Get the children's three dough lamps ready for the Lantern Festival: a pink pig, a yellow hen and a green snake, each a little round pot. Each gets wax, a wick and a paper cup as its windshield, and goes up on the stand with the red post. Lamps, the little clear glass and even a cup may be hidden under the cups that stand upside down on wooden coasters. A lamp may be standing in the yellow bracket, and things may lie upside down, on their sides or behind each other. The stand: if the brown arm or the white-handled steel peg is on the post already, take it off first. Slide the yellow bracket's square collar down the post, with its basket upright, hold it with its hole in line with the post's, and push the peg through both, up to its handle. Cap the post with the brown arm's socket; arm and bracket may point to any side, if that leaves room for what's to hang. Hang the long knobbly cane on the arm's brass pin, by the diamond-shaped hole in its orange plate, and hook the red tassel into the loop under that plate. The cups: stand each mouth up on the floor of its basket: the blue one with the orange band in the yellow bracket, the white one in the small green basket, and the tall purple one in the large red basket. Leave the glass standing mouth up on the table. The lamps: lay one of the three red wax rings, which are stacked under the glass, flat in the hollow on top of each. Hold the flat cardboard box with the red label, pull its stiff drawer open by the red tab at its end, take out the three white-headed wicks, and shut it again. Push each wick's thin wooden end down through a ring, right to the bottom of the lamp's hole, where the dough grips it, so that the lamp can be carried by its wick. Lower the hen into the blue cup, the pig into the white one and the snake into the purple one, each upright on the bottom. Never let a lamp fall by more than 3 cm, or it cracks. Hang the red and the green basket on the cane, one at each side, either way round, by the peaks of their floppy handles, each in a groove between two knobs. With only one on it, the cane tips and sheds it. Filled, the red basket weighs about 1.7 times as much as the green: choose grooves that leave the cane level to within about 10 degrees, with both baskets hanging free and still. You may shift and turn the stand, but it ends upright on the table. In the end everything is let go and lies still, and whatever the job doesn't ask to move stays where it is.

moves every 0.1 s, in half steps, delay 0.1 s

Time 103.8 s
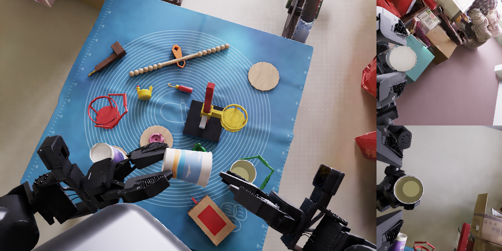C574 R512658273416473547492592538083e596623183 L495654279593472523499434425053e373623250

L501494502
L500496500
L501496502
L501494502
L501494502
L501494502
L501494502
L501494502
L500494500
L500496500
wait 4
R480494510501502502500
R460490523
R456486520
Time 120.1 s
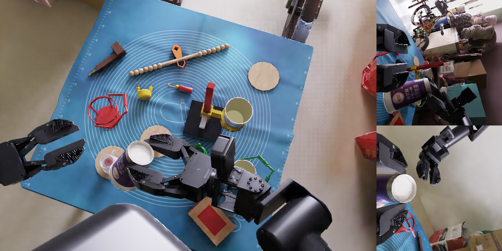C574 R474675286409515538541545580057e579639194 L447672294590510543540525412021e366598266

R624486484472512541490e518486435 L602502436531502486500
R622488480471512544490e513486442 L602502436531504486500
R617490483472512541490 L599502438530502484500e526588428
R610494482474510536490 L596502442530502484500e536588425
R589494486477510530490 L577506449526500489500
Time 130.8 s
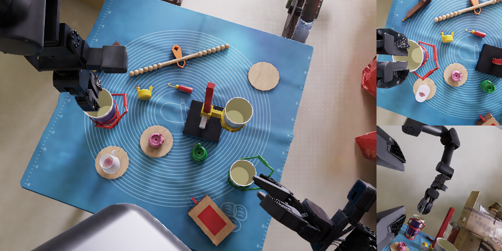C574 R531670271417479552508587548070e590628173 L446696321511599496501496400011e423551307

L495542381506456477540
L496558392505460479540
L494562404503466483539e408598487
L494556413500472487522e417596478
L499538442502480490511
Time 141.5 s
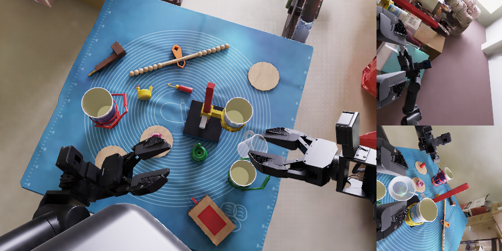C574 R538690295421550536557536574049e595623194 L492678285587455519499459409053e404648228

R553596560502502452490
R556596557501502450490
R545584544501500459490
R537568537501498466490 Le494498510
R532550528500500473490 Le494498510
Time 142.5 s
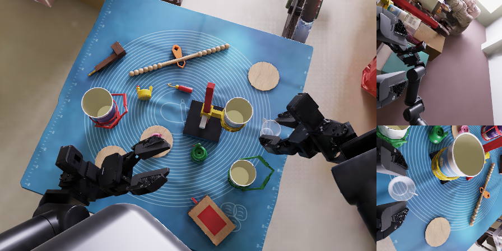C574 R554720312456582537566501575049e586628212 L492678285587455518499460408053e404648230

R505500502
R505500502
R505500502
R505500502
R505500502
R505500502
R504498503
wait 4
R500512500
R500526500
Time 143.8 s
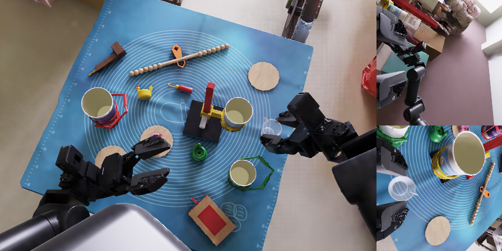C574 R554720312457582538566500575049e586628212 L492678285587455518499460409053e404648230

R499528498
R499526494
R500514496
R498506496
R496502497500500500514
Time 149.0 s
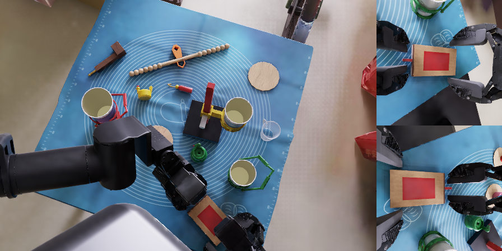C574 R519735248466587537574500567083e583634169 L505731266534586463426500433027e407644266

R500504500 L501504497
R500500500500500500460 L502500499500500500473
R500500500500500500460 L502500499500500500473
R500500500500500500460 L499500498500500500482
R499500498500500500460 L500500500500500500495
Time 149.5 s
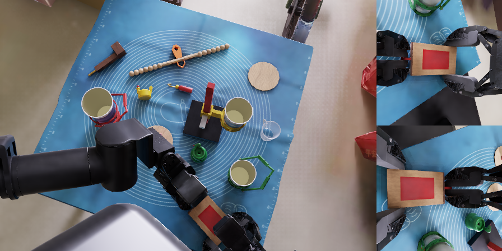C574 R519735249467587537574500567069e582634169 L505732265534586462426499433006e407644266

R499500498500500500460 L500500500500500500495
R499500498500500500460 L500500500500500500495
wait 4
L483500520
L467500537
L455502552
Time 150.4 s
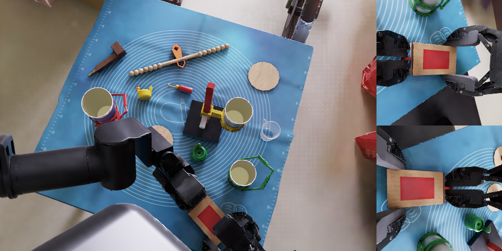C574 R519735249466586537574500567070e582634169 L503732266534586461425499433006e407643266

L450502557
L450502557
L450502557
L458502550
L464502543
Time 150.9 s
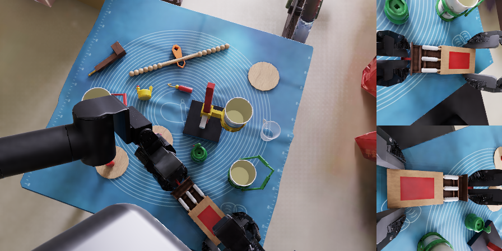C574 R519735249466586537574500567070e582634169 L493732278534586461425499433006e401639270

L478500527
L489500514
L496500506
L496500506
L496500506
L496500506
L497500504
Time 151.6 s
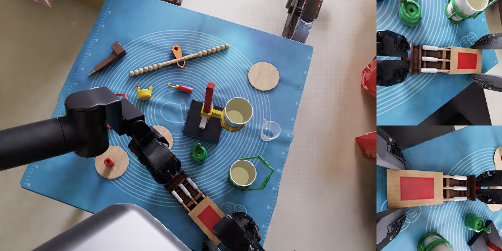C574 R519735249466586537574500567070e582634169 L489732282534586462426499433006e400637272

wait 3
L497500504
L495500507
L493500508
L495500507
L495500507
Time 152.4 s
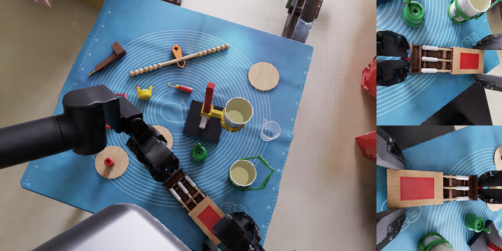C574 R519735249467586537574500567070e582634169 L488732283534586462426499433006e399637272

L493500508
L493500508
L491500509
L490502512
L489502514
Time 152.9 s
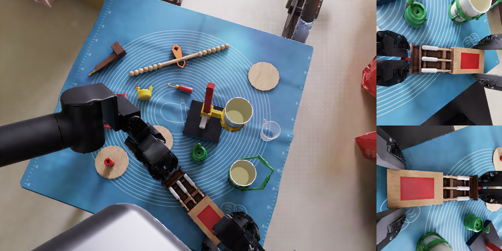C574 R518735249466586538574500567070e582634169 L487732284534586461425500433006e399636272

R504504498 L488502515
R504504498 L486502516
R504504495 L500500500500500500495
R506506495 L500500500
R506506495
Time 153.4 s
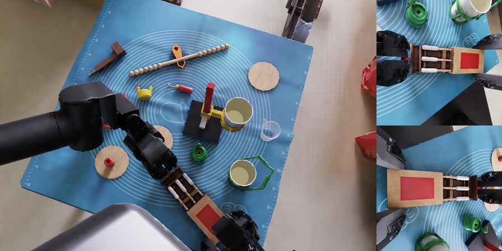C574 R518735250466586538574500567070e582635169 L487731284534585461425500434006e399636273

R507506496
R507506496499500498514 L498500501500500500514
R506506495499500498513 L498500501500500500513
R506504495499500498511 L498500501500500500510
R499500498500500500507 L501502497
L502502495
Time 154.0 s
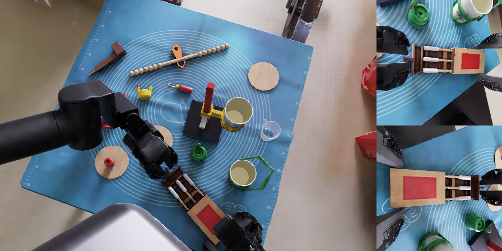C574 R519736249467587538574500567081e583634169 L486731285534586461426500433017e398636273

L503500496
L504498495
L504498495
L503500496
L504498495
L504498495
L504498494
L504498495
L504500495
L502500495
L502500495
L504498495
L504498495
L504500494
L504500494
L504498495
L504498495
L504500494
L502500495
L504498495
L504498495
L504500494
L504500494
L504498495
L504498495
L504500494
L504500494
L504498495
R509476491 L496472505
R519452479 L487444514
R524452481 L470444511503496501500
R518458486 L455458496505492504500
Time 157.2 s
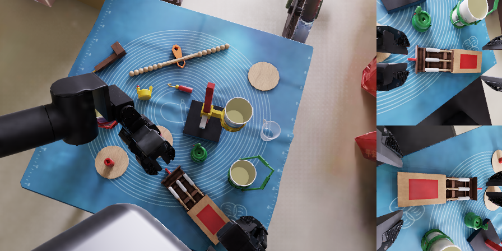C574 R521730246467586537574500567082e585631167 L484725288534586462426500433017e394632273

R510476493 L425476471505484511500
R504492500 L403486460509478513500
L389488467508474516500
R503502501 L389484485509472518500
R503500501 L404484511511474517519
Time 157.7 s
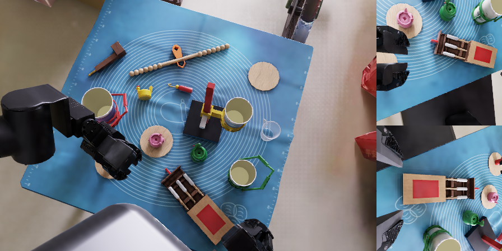C574 R522726244466586538574500567082e588627165 L462719286531592477441499419017e376617269

L421484520510478515519
R503500501 L445488519505482511514e481458498
L462492513504488507505e487474497
L483496502502494504500
L495498496
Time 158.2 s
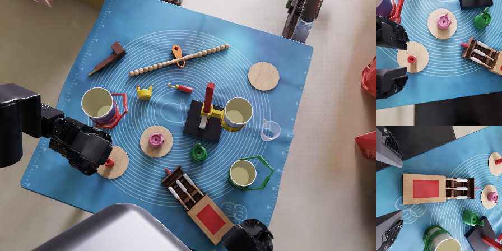C574 R522726244467586538574500567082e588627165 L445716292523597489456500410035e369603270

L504500491
L503500492
L503500492
L503502492
L503502492
L503500492
L503500492
L503502492
L503500492
L503500492
L503502492
L503502492
L504500494
L502500495
L502502495
L504502494
L503500492
L503500492
L504500494
L504502494
L504502494
L503500492
L501500493
L507522492
L513544491
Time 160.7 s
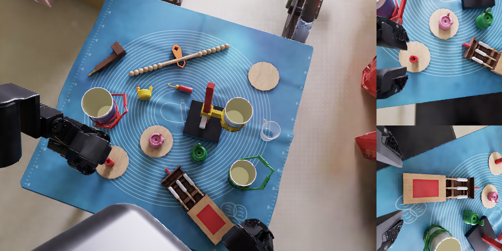C574 R523726244467586538574500567082e588627165 L445716292523597489456500410035e369604269

L515544486
L512534489
L512526492
L510522493
L508512494
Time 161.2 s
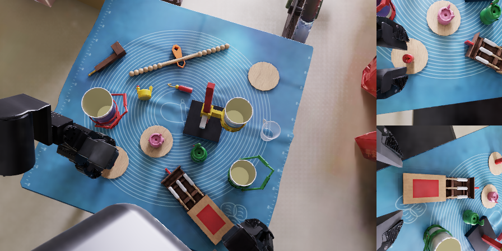C574 R523726244467586538574500567082e588627165 L447725291523597489456500410035e372612266

L505504493
L506500495498500496474
L504500495498500496474
L500502496498500501480
L499502494498500501490
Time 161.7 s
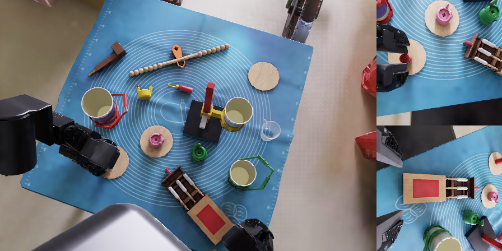C574 R523726244467586538574500567082e588627165 L448726291524596489456500410020e372613266

L501502493500500500490
L503502492499500498490
L503502492
L501502493
L501502493
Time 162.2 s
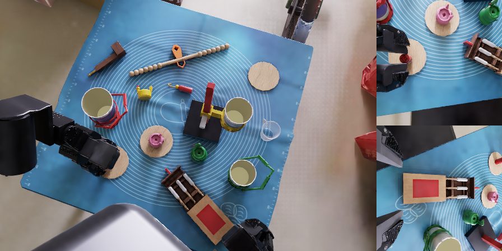C574 R523726244467586538574500567082e588627165 L448726291524596489456500410020e372613266

L501502493
L501502493
L501502493
L501502493
L500502496
L503474496
L505448497
L536426513
L558418522
L574432534503496496490
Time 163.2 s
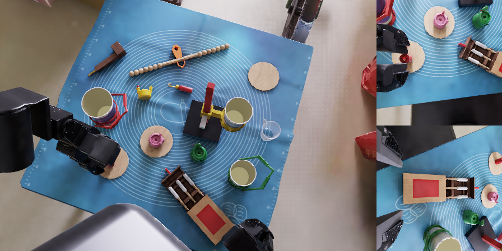C574 R523726244467586538574500567082e588627165 L450715291522597487457498410020e372611268

L572452540503494496490
L572494540501490497490
L575524545503484496490
L567548542501482497490
L562558542499482498490
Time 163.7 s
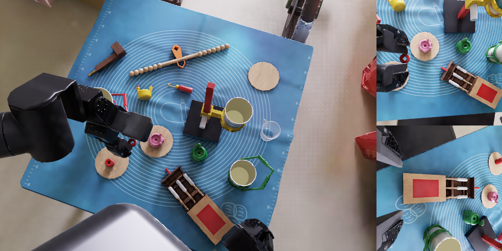C574 R523726244467586538574500567082e588627165 L467712301525596491466500406020e383624271

L547548534500486500490
L536532526500490500490
L519514515
L510502506
L505500502
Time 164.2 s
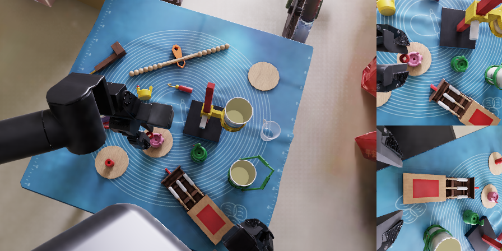C574 R523726244467586538574500567082e588627165 L475721308525596493475499403020e394634272

L504500500
hold
L503498501
L503498501
hold
L504498500
L504498500
L503498501
hold
L503498501
hold
L504500500
L504500500
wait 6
L511508495499500498490
L521514489498500496490
L515520490
L504522495
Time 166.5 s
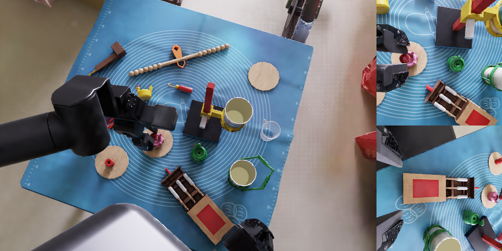C574 R523726244467586538574500567082e588627165 L479723307527596492475499403020e395635271

L499514498
L501504497
hold
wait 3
L496508497
L495514498
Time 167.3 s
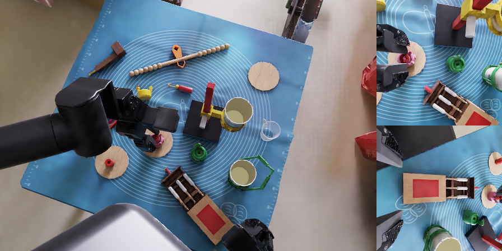C574 R523726244467586538574500567082e588627165 L479725307527596492475499403020e397636271

L496510497
L497506495
L500502496499500498514
L498502496499500498507
hold
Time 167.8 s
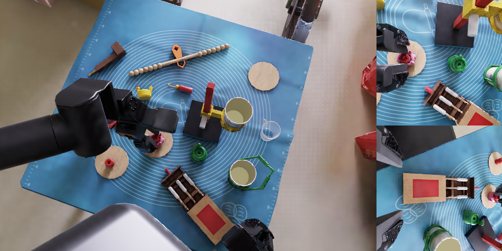C574 R523726244467586538574500567082e588627165 L479727306528596492475499403024e396636270

L497502499
L497502499
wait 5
L491476500
L485450501499498498500
L495446489495490491500
L503458471490484485500
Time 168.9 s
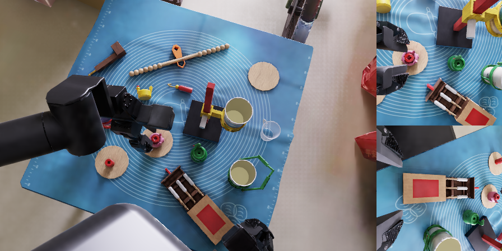C574 R523726244467586538574500567082e588627165 L477721306530595492477499403027e393634269

L512466444483474475500
L517468433477466469500
L517472428475462468500
L516474435475458468500
L513478446473456473489
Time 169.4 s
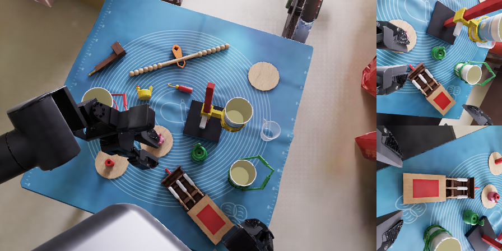C574 R523726244467586538574500567082e588627165 L482712292555583488502484401027e386635251

L510480454473454478489
L509482469473452482491
L507484474472452485500
L505488484471452488500
L505492484470450490500
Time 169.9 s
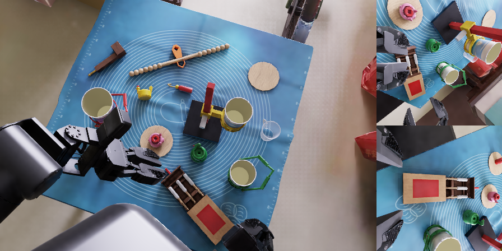C574 R523726244467586538574500567082e588627165 L484708283572570496537458417016e392640225

L503498489470452495500
L502500490469454496500
L499506498466454499500
L499510498464454500500
L503510505465456502500e547514496
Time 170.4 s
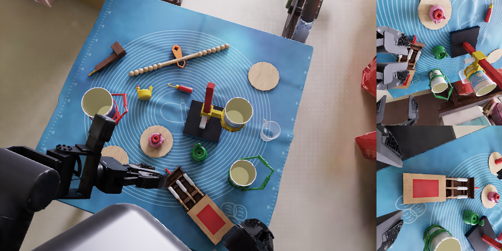C574 R523726244467586538574500567082e588627165 L484709279572569507564437456015e410644208

L499516503462458504500
L497520499457460504500
L497524495451458505500
L499526494447460507500
L503530489446462508500e501508520
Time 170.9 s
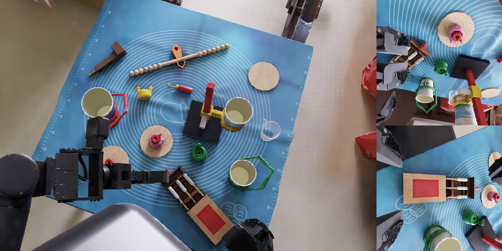C574 R523726244467586538574500567082e588627165 L484714278566575506575434502015e415646210

L508530485445466506500e501508520
L511532478449472506500
L513528486455476505500
L516524487459476503500e495506521
L512518494470482502500e479502520
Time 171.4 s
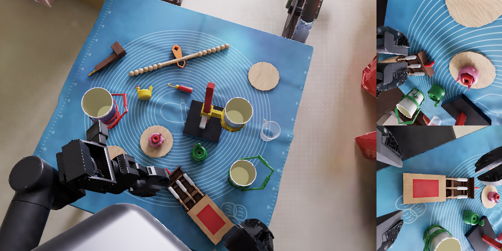C574 R523726244467586538574500567082e588627165 L485723274561578488571452551015e418649214

L503514489477490503500
L504506495489496501500
L506500504e492500506
L505498502e491498505
hold
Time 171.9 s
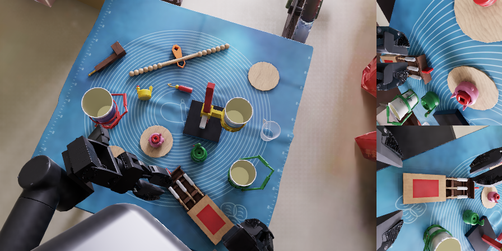C574 R523726244467586538574500567082e588627165 L486725273561577482568461562015e415649217

hold
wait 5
L512512496
L520524492500504500500
L522522491e480502526
L519514497e469498527
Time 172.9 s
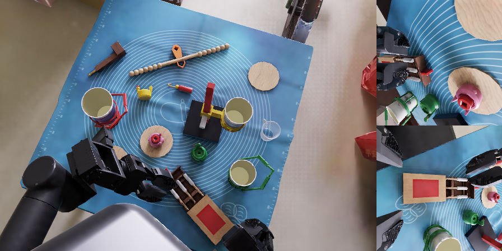C574 R523726244467586538574500567082e588627165 L488728271561577481569461561015e415649218

L508516494
L512514492
L506508499e486500516
L504502503e485498514
hold
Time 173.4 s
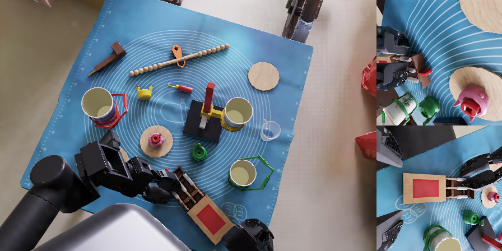C574 R523726244467586538574500567082e588627165 L490731270561577481569461561015e410649221

hold
L504498503499502498485
L504498503499502498485
L499502503500500500491
L497502499501500502492
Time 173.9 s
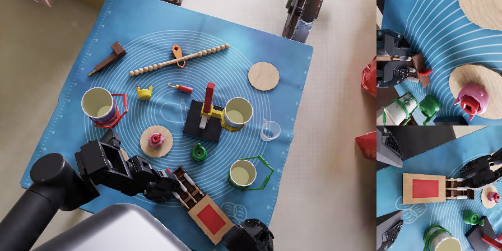C574 R523726244467586538574500567082e588627165 L491731271561577480569461560009e410649223

L497502499501500502492
hold
hold
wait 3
L497488504
L494474510
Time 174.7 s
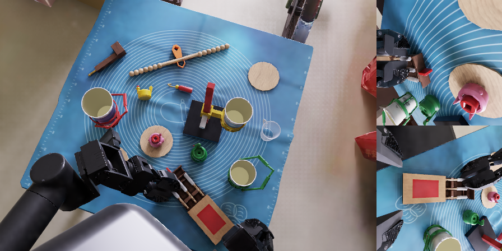C574 R523726244467586538574500567082e588627165 L490730271560577480570461560009e409648222

L495450512e462486504
L495436512e451482505
L491448509513508500492
L494462514525514501492
L490476525536522504492
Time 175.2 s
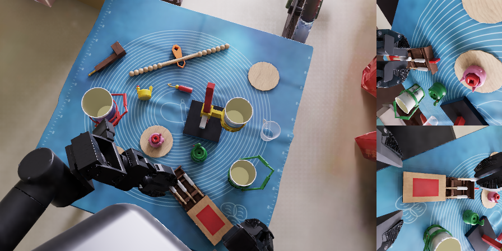C574 R523726244467586538574500567082e588627165 L489719274560579484571458556009e402646223

L489480535545526504492e460484523
L487482536547528505492e458482519
L488484529548530507492
L490484530547528505492
L489484531547528505492
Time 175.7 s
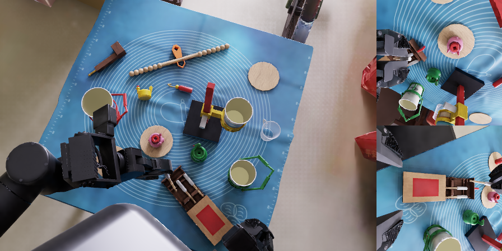C574 R523726244467586538574500567082e588627165 L486714284554584507583446513009e393641225

L487486531547528505492
L489484531546528506492
L490484528546528506492
L490484530547528505492
L489486526547528508492
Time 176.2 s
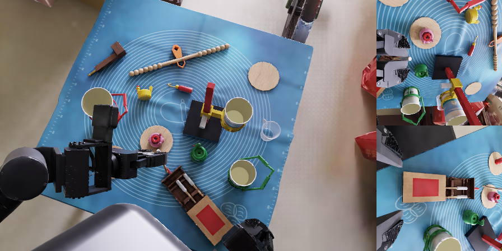C574 R523726244467586538574500567082e588627165 L483711293554579528584452473009e386636226

L489486523547528508492
L490486525546530506492
L489488523546530506492
L489490526544528507492
L489494522541526506492
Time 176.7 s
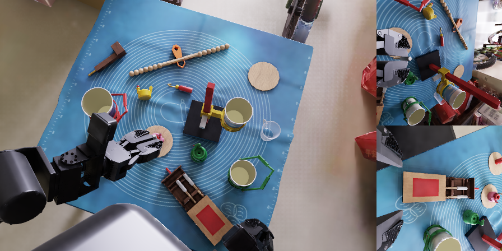C574 R523726244467586538574500567082e588627165 L480706302561563548572481433009e377628229

L490494521536522504492e490488503
L489500514530518505492e496494500
L493514508517510503492
L496526502505504502492
L499518503
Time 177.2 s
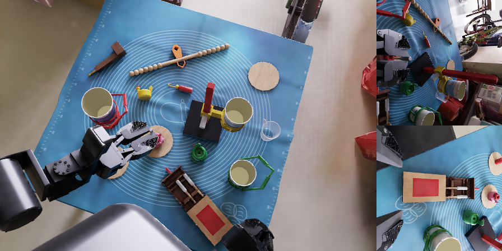C574 R523726244467586538574500567082e588627165 L478706306566554552563499422009e375626230

L502502504
hold
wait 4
L504504503499500503492
L505508504498500505492
L506508504498500505492
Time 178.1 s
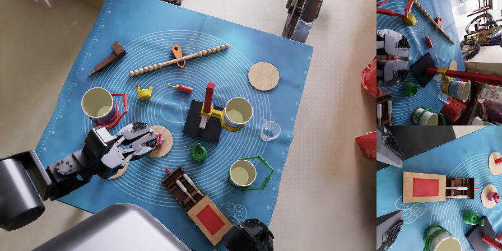C574 R523726244467586538574500567082e588627165 L478708306565555552562500422009e376627231

L504504503
L503504501
L501508502
L500512500
L500512500
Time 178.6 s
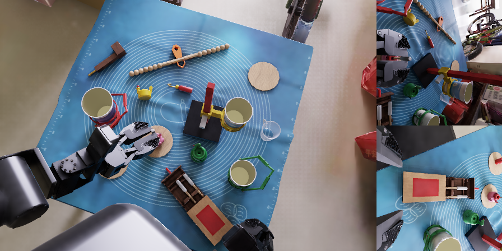C574 R523726244467586538574500567082e588627165 L479710307564557552563501422009e377628231

L500510500
L500510500
L500510500
L500510500
L500510500
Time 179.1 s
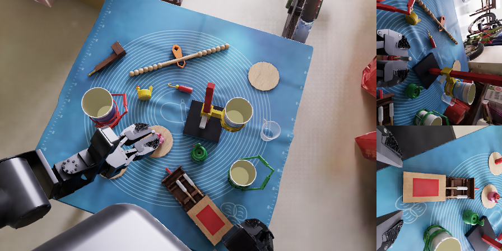C574 R523726244467586538574500567082e588627165 L478713307564557552563501422009e378630231

L500512500
L500512500
L500510500
L502510499
L502512499
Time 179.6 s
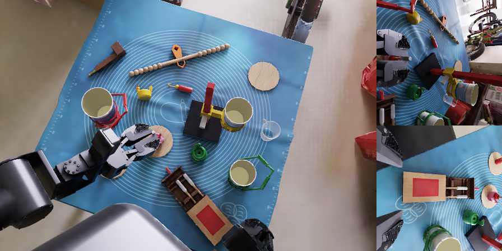C574 R523726244467586538574500567082e588627165 L479715307564557552563501422009e379631231

L500510500
L500510500
L499512498
L497516499
L496516497
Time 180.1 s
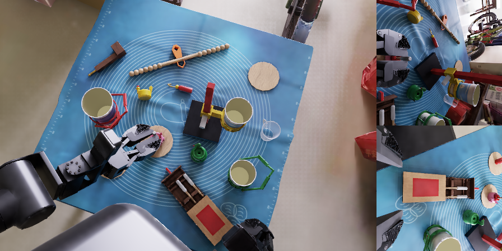C574 R523726244467586538574500567082e588627165 L479717307564556552562501422009e380632231

L496510497
L498506496
L498506496
L498506496
L498506496
L498506496
L498506496
L498506496
L498510496
L497514499
L496516497
L495518496
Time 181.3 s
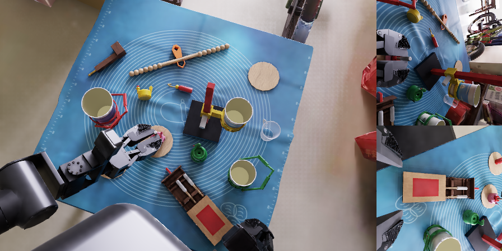C574 R523726244467586538574500567082e588627165 L480718308565555552562501422009e381633231

L493518495
L490518494
L490516494
L490516494
L490516494
L489516492
L489516492
L490516494
L495510496498500501516
L499504498498500501516
